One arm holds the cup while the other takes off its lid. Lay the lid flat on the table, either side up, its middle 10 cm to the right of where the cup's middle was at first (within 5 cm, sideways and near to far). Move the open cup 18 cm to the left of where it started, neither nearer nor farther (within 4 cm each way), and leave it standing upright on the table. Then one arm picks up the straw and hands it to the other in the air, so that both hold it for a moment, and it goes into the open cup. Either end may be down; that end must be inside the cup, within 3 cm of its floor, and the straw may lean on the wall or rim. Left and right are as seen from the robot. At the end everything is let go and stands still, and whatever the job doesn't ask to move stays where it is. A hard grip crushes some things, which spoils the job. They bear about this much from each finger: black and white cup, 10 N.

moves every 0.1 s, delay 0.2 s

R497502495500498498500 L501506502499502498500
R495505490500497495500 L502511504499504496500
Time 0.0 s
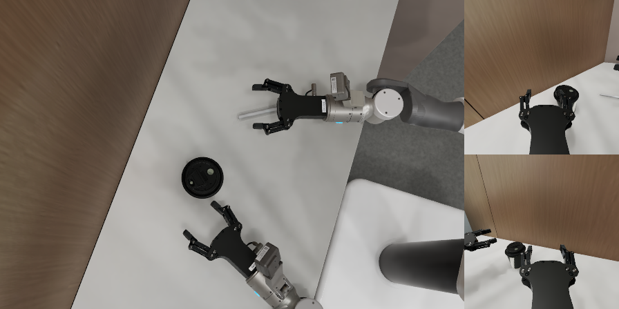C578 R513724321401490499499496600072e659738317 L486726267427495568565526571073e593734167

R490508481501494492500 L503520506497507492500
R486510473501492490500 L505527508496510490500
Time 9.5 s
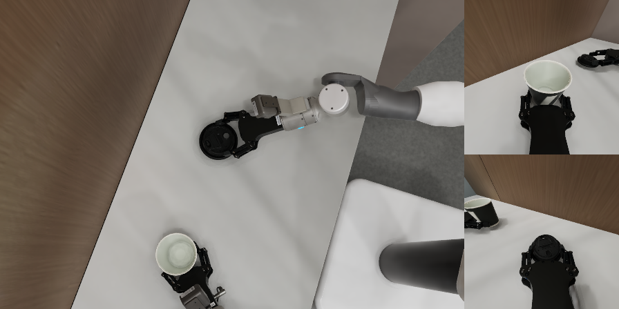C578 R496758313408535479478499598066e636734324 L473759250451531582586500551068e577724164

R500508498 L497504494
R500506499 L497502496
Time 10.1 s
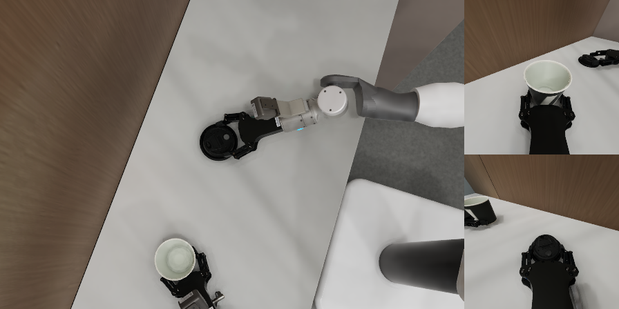C578 R496761312409535479478500597066e636734323 L472762248451531581586500551068e577724164

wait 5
R500500500500501500514 L500499500500499501514
R500500500500501500507 L500500500500499501505
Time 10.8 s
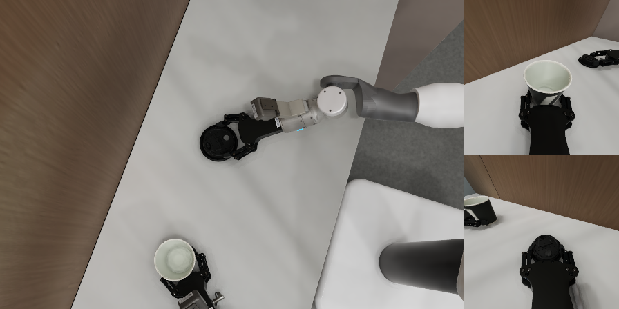C578 R496761312409535479478500597066e636734323 L472762248451531581586500551068e577724164

R500500501500500500505
hold
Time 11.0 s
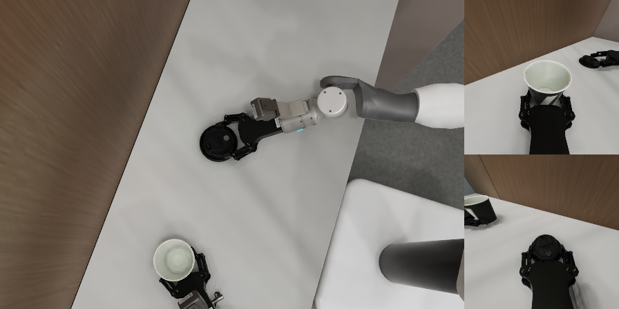C578 R496761312409535479478500598069e636734323 L472761248450531581585501552069e577724164

hold
hold
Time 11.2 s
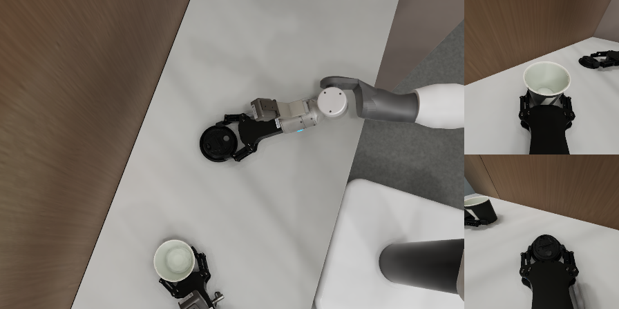C578 R496761312409535479478500597071e636734323 L472761248450531581585501552071e577724164

R504496501 L504497494
R507492502500500498500 L508494487
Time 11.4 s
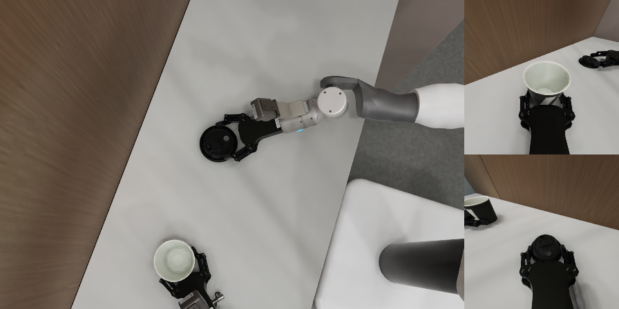C578 R496761312409535479478500597071e637734323 L472761248450531581585501552071e578724163

R511487504501501496500 L512490477
R514483505501501496500 L516487473
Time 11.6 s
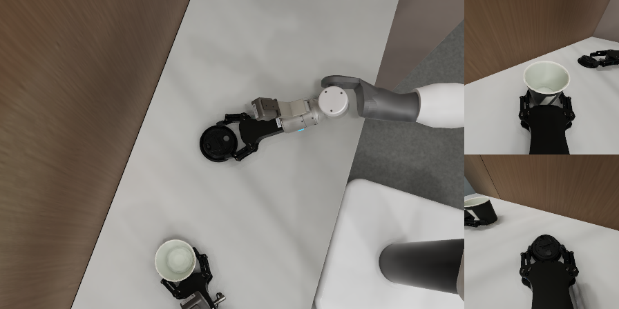C578 R497761312409536479478500597071e637734323 L473760246450531581585501552071e579724162

R512485504 L514488476
R517490509501500496493 L510480485504499497500
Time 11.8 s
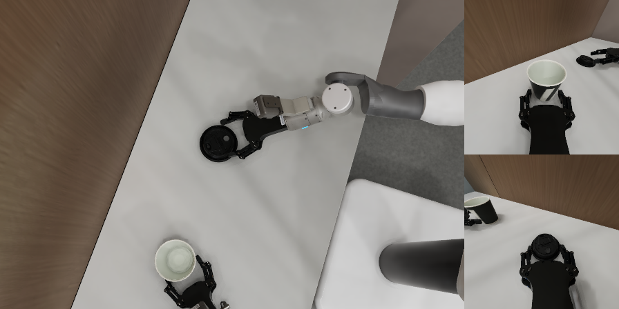C578 R500757313410540480478500598071e639734325 L476757240450531581585501552071e582724156

R524494513502500493493 L507470490508498493500
R520493512501500496495 L504472493506498495500
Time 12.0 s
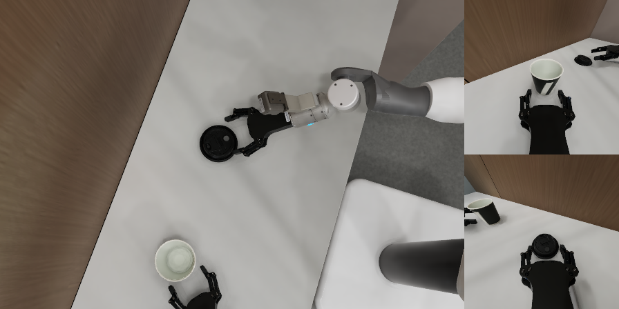C578 R502756314411541480478500598070e641734326 L478755237450530581585499553071e584723153

R521496512501500496487 L502472496507497495495
R526500515501500494488 L502467499510497493495
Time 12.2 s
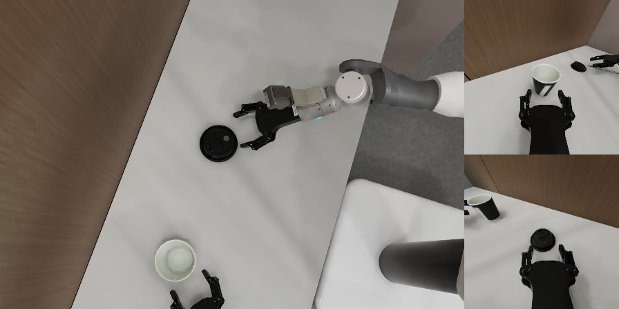C578 R508754317413546481479500598065e645733329 L479748235450528582584491554071e586722150

R521499514501500495493 L501471499508497495494
R521500514501500495487 L503472504508497494494
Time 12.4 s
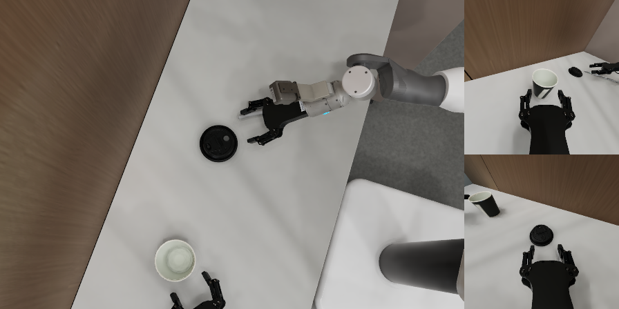C578 R513754320415550481479500598055e648732331 L480741235450525583582482555068e587722149

R525500515501499494488 L506469510510497492494
R521500514502500495492 L505473510509497495495
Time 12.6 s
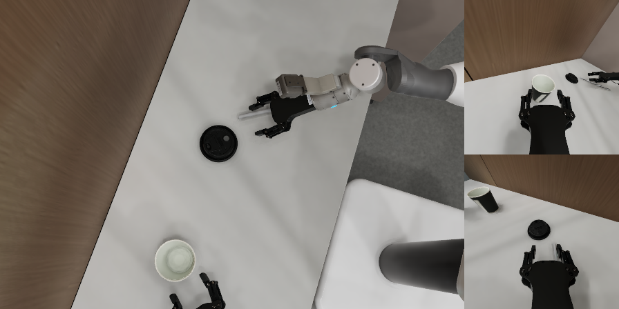C578 R516754322417552482479500598052e650731333 L480737235449523583580477556065e588723149

R521501513502500495488 L506475513509497495494
R525503514501500494489 L508474518510497492494
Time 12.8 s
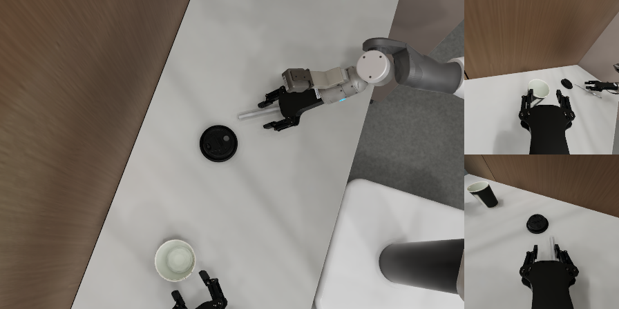C578 R521754326419556482478500598043e653730335 L481731237448520583577469556062e589724150

R520502514501500495494 L508476517508498494500
R517503510501500496494 L508478519509497494494
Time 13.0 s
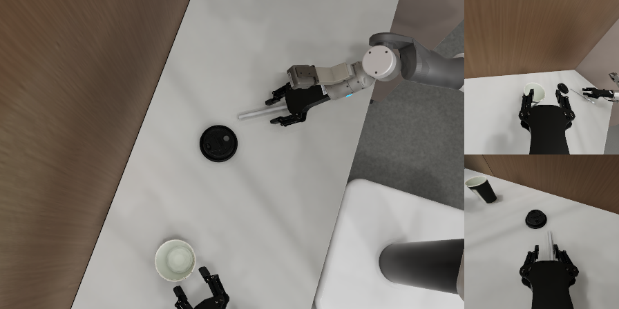C578 R526755328422560482478500598036e656728337 L482727239447518583574462555058e590725152

R517505509501500496495 L509479522510497493495
R515505508501500497500 L510481522509498495500
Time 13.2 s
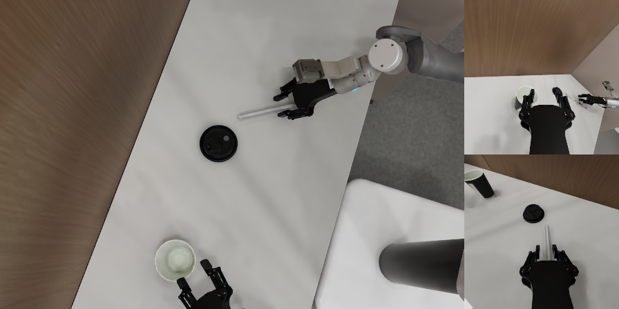C578 R530755331424563483478500598031e659726339 L484721244445515582570453554054e591728156

R510503505 L507483517507498496495
R506502502500500498500 L506486515506498495495
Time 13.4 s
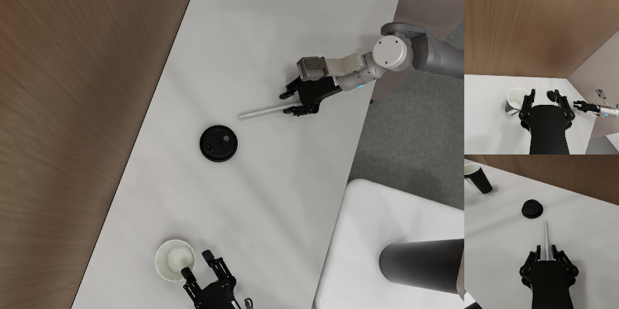C578 R533756333425565484478500598028e661726340 L485718247445512583567448553052e592730159

R504502501e502495506 L505488512506499496500
R503500501e503494506 L505489510505499498500
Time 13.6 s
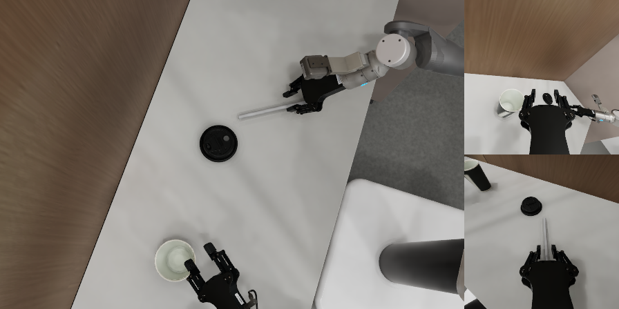C578 R535757334427566484479500598028e662725341 L487715251444511582564442551048e593733163

R503501502 L503491508503499498500
R502501500 L503493506503500498500
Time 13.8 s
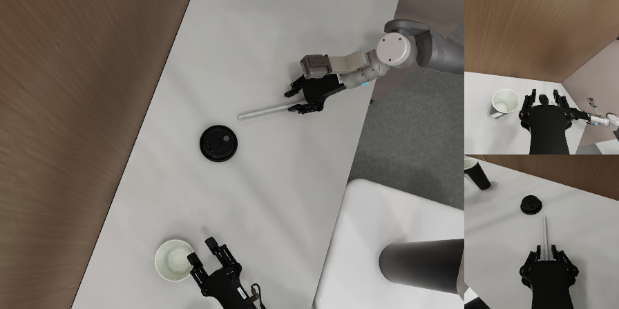C578 R535757334427566484479500598028e662724342 L488713253443509582562440550047e594733165

L502494505
L502494505502499499500
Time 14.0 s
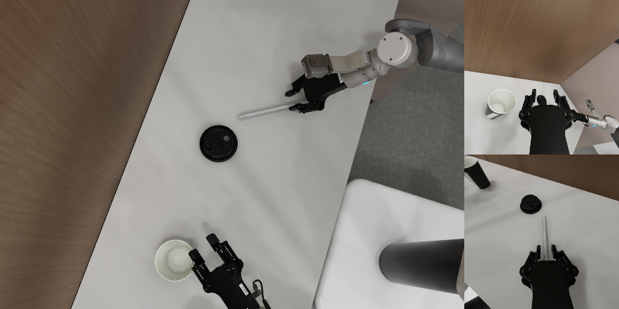C578 R536757334427566484479500598028e663723342 L488712254443508582561437549047e594734167

L502493506503499498500
L503493507503499498500
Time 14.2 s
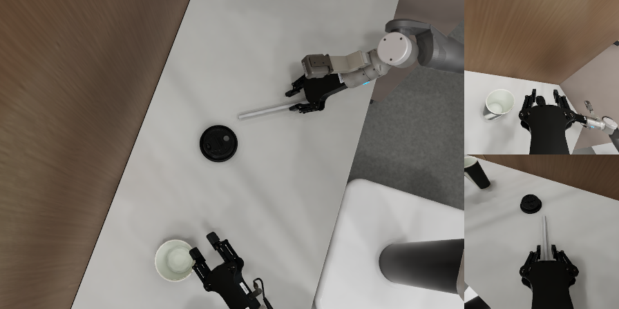C578 R536757334427566484479500598028e663723342 L489711255443508582560437549047e594735168

L502495504
Re500496504 L501496502
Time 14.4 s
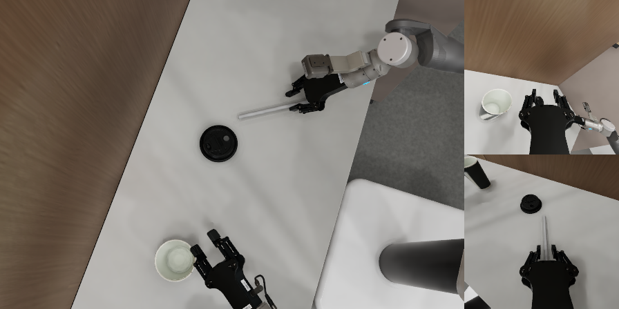C578 R536757334427566484479500598028e663723342 L489710256442507581559435548047e595735169

Re500496504
hold
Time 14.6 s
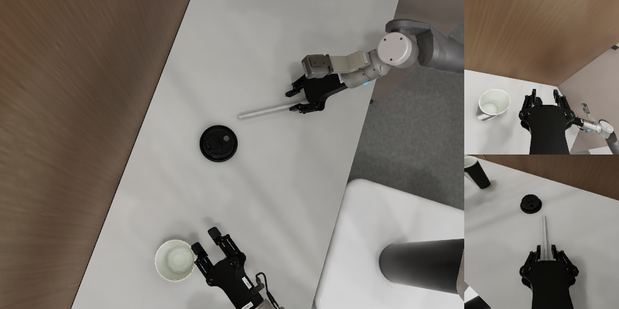C578 R536757334427566484479500598028e663723343 L489710257442507581559434547047e595736170

hold
hold
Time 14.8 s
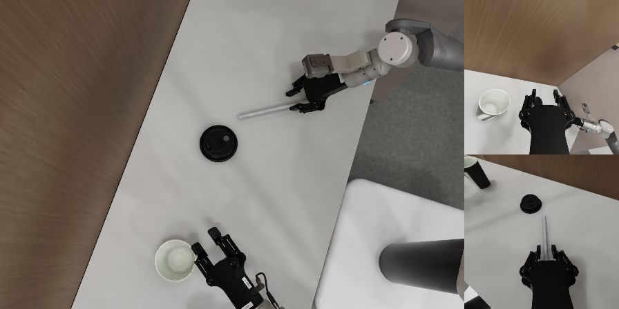C578 R536757334427566484479500598028e663723343 L489710257442507581558434548047e595736170

hold
hold
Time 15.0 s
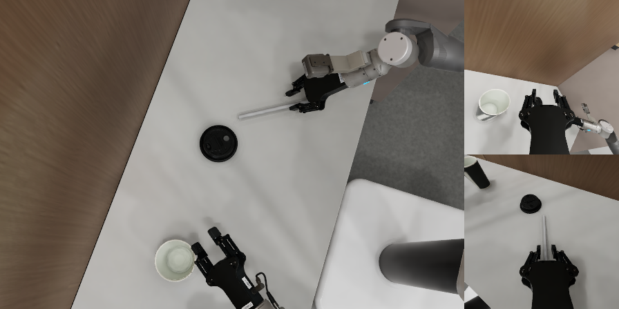C578 R536757334427566484479500598028e663723343 L489709257442507581558434547047e595736170

hold
hold
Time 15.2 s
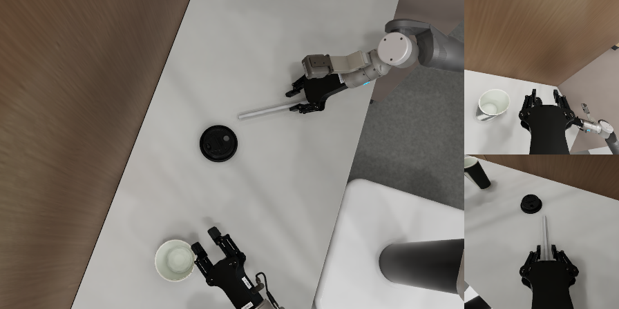C578 R536757334427566484478500598028e663723343 L489709257442507581558434547047e595736170

R495504499
R490509498500499499500
R493507499
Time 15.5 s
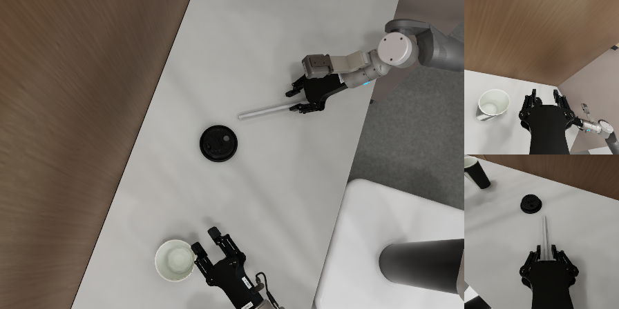C578 R536758334427566484478500598028e663723343 L489709257442507581558434547047e595736170

R494506499
R493508498
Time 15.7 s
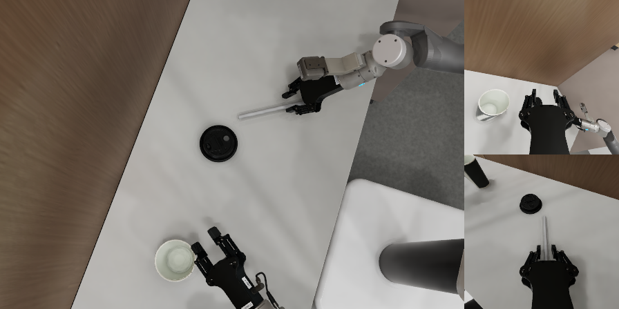C578 R534759334427567483478500598028e661723343 L489709257442507581558434547047e595736170

R494509497
R495507498
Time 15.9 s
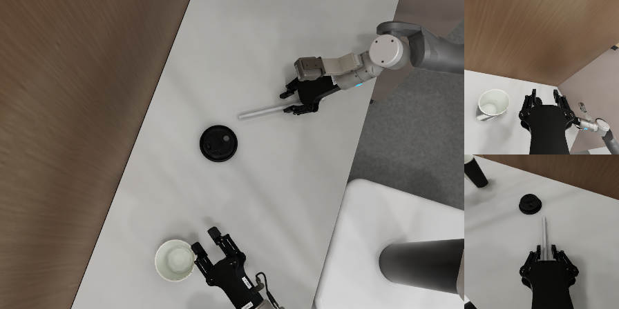C578 R532760334427567483478500597028e660723343 L489709257442507581558434547047e595736170

R497504499
R498504499
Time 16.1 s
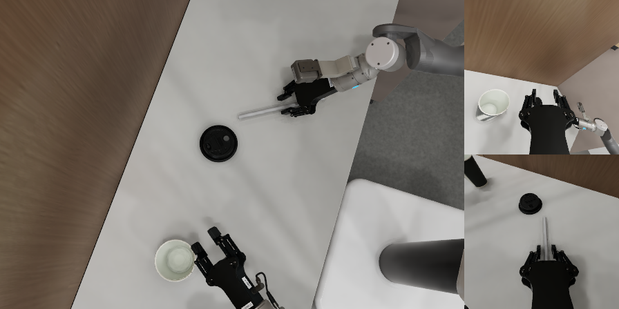C578 R531762333428567483478500597028e659724343 L489709257442507581558434547047e595736170

R497506500e497498503
R497508499e496498502
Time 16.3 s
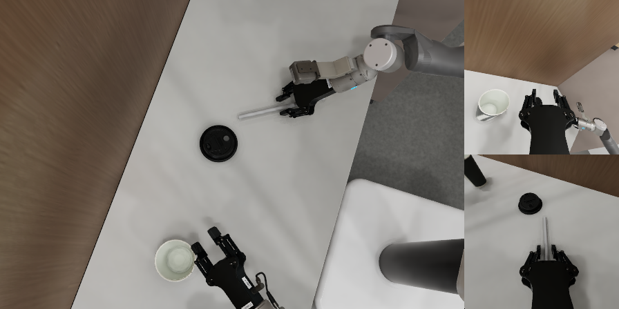C578 R531763333428567483478500597028e658724343 L489709257442507581558434547047e595736170

R499506501
R500503500500500499478
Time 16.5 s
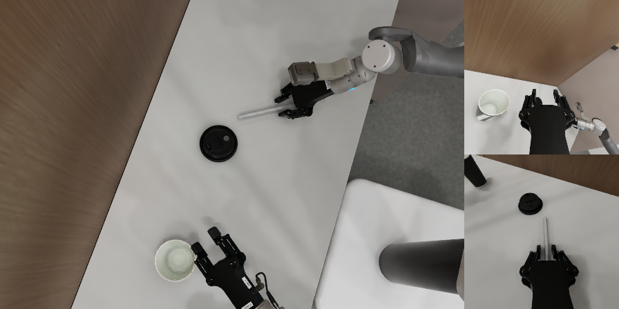C578 R530764332427567483478501597028e658724343 L489709257442507581558434547047e595736170

R500501500500500499478
R500501500500500500488
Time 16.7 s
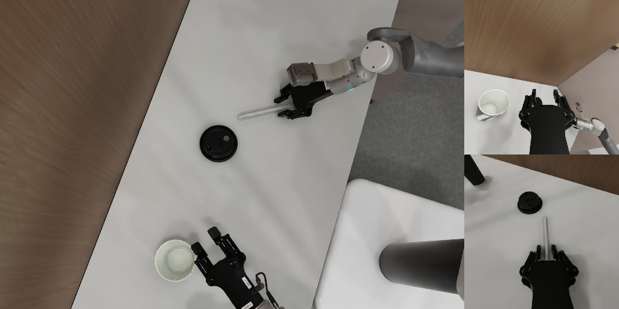C578 R530765333428567483478500597024e657723343 L489709257442507581558434547047e595736170

hold
hold
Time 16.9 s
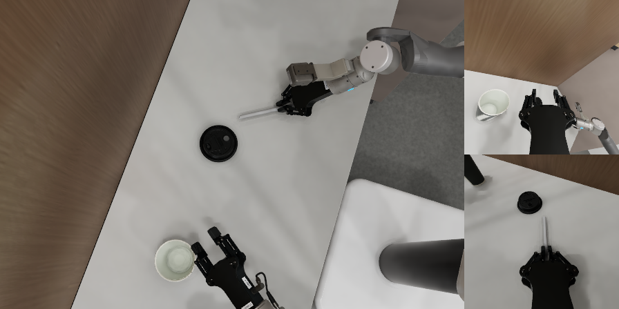C578 R530764333428567483478500597007e657723343 L489709257442507581558434547047e595736170

hold
hold
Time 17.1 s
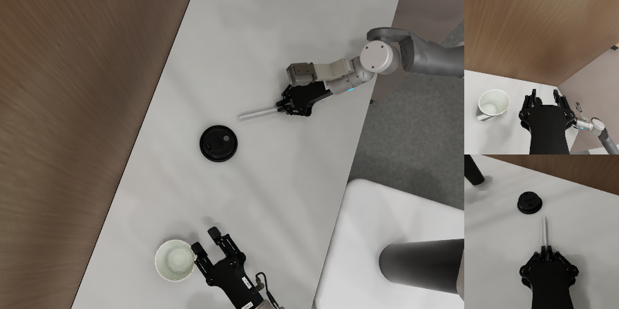C578 R530765333428567483477500597007e657723343 L489709257442507581558434547047e595736170

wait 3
R498491497499499502500
R496482493499499504500
R490467484497497509500
R486457477496496513500
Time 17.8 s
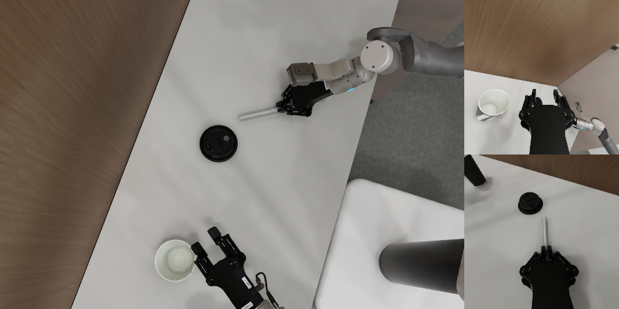C578 R529762331426565482477501597007e657724343 L489709257442507581558434547047e595736170

R481458468495496514500
R478463461495496514500
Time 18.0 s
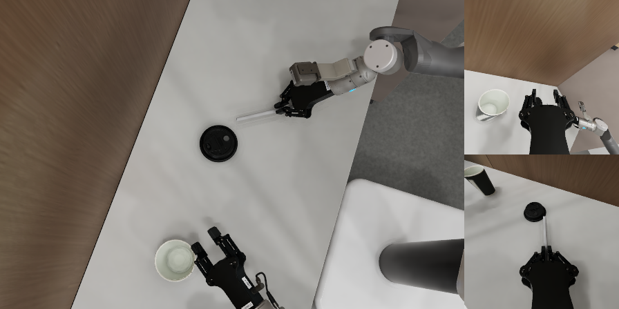C578 R527756328423560479475501597007e657724342 L489709257442507581558434547047e595736170

R479473463495497512500
R482480467496497510500
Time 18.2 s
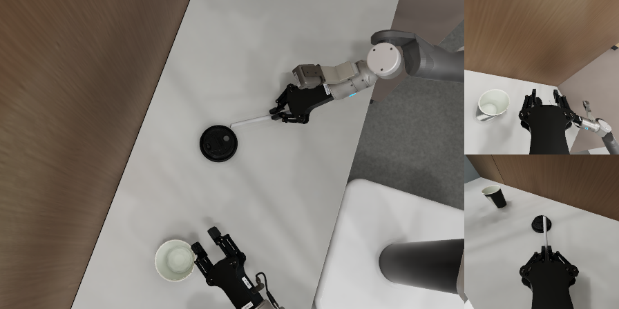C578 R523748321418551475472502596007e656726340 L489709257442507581559434547047e595736170

R483484470497497509500
R489490481498498506500
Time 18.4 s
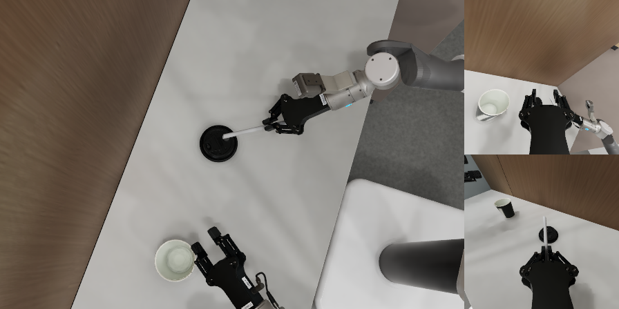C578 R519743314414543471470503595007e654728337 L489709257442507581559434547047e595736170

R489490481498498506500
R485486476498498508500
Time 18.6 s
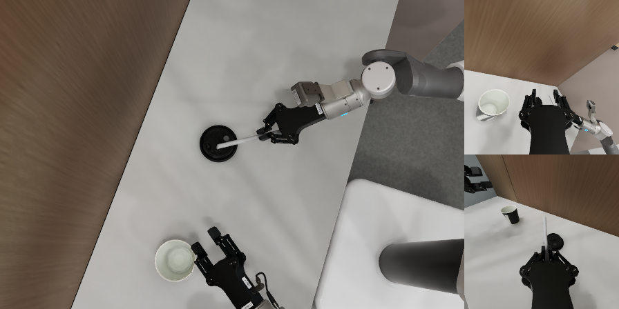C578 R516740308413537469467503595007e652730335 L489709257442507581559434547047e595736170

R483484470497497509500
R489490481498498506500
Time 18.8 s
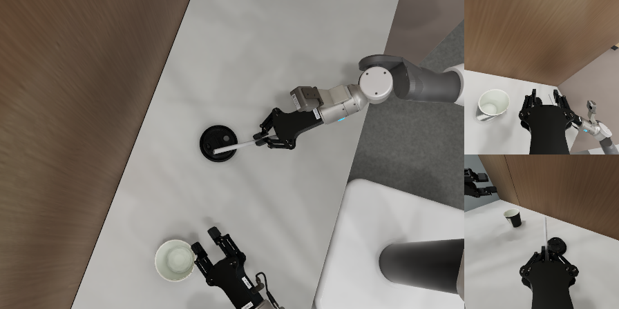C578 R513738305411533467466502594007e650731333 L489709257442507581559434547047e595736170

R489490481498499505500
R485486475497498508500
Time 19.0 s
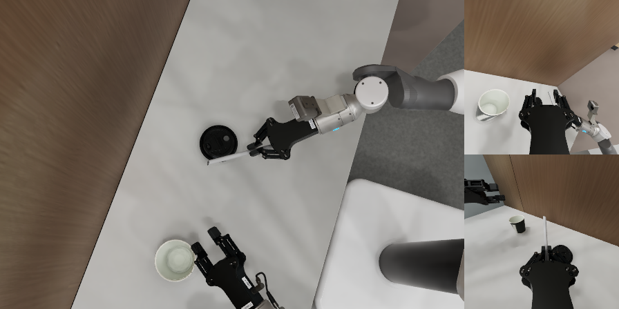C578 R510735299410527465464502593007e648732331 L489709257442507581559434547047e595736170

R484483469496497509500
R490491481498498505500
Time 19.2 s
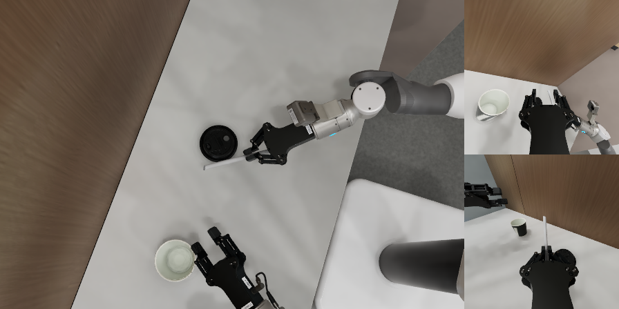C578 R508733295409522464463502593007e646733329 L489709257442507581559434547047e595736170

R489489481498498506500
R485486476497498508500
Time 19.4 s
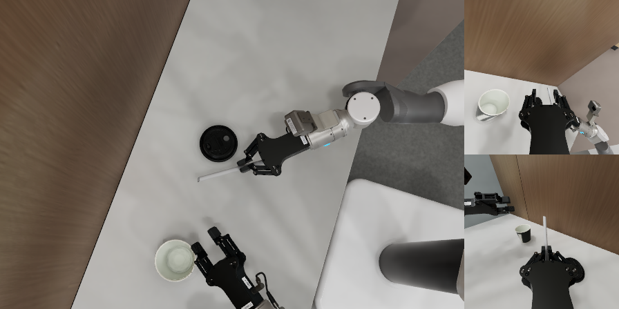C578 R504730289409515461461503592007e642734326 L489709257442507581558434547047e595736170

R484484469497497509500
R489490481498498506500
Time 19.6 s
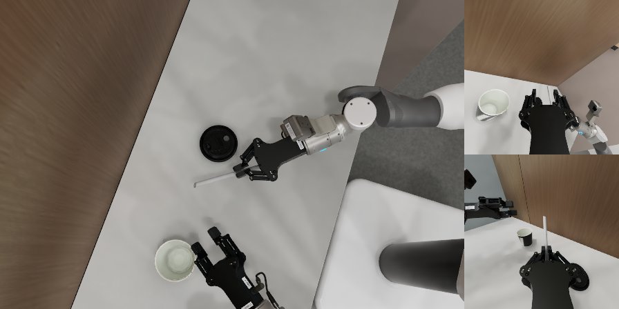C578 R502728286409511460460502592007e641735324 L489709257442507581559434547047e595736170

R490491484498498505500
R489490482498499505500
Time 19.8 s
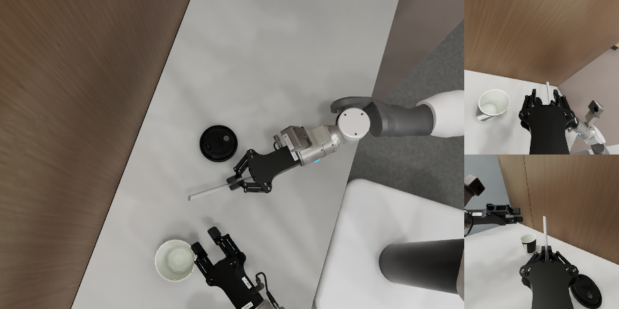C578 R499725280409505458458501591007e637735321 L489709257442507581559434547047e595736170

R490490480498498505500
R492492485499498505500
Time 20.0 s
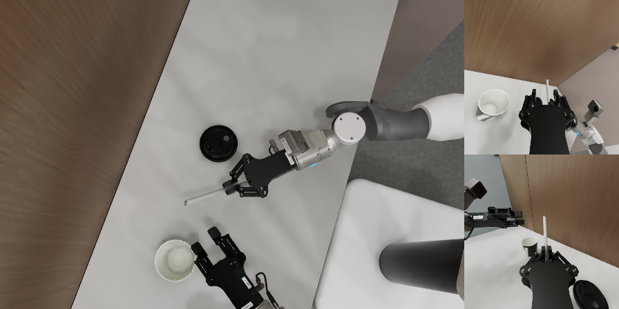C578 R497723276410500457457501590007e635735319 L489709257442507581559434547047e595736170

R493493489499499504500
R496495492
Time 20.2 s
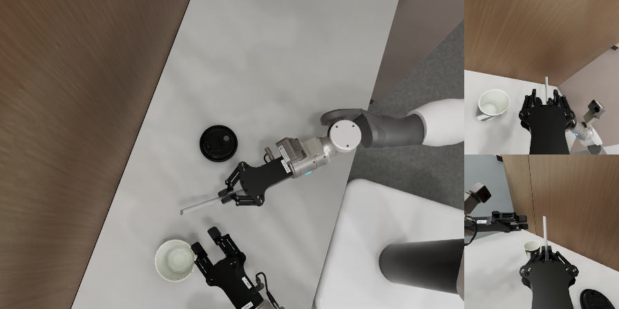C578 R495722273410497457457501590007e633735317 L489709257442507581559434547047e595736170

R497495493499499502500
R496495494
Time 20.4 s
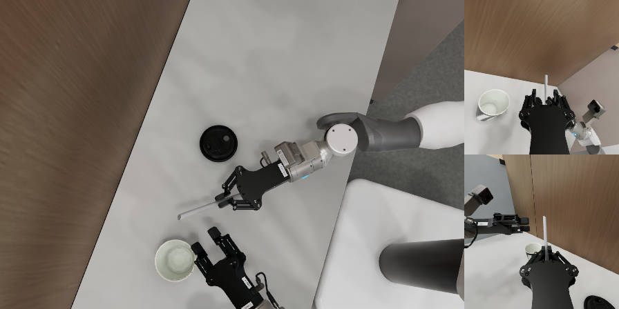C578 R494721271410495456456501590007e631735316 L489709257442507581558434547047e595736170

R496496493500499502500
R496495494
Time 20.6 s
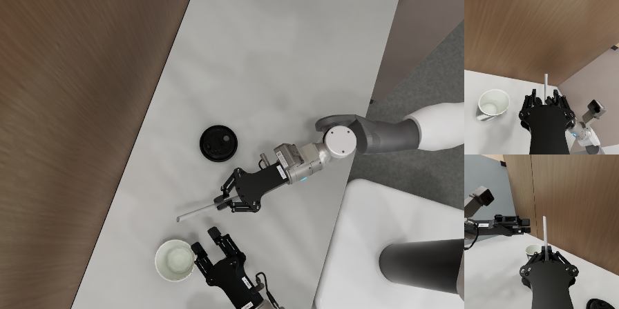C578 R493720270411493456455501590007e630735315 L489709257442507581558434547047e595736170

R496496494499500502500
R497495494
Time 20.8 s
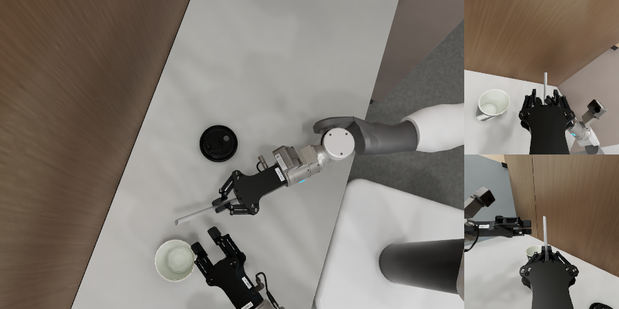C578 R492720269411492455455500589007e629735314 L489709257442507581558434547047e595736170

R499498497
R499498499
